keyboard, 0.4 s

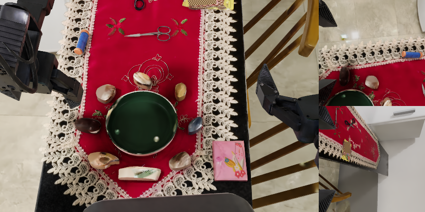R 214 676 478, -15 25 96, 99 2 15, 103. L -216 775 462, -1 98 19, 99 4 -16, 94. Camera 879, -1 87 50, 100 1 0

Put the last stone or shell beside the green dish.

L> a23 r2 i1 z9
